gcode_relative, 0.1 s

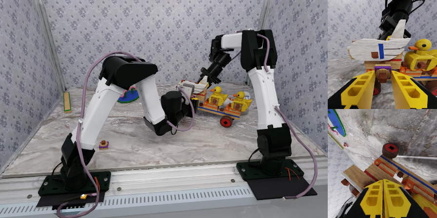R 393 -159 124, -18 63 -76, -32 -77 -56, 0. L 328 -107 107, 83 -56 2, -56 -83 -1, 30. Camera -441 78 510, 86 -8 -50, -9 -100 0

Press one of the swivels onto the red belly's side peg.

T2 G91 G1 X0.4 Y0.0 Z0.1 A0.0 B0.0 C0.0 S0.0
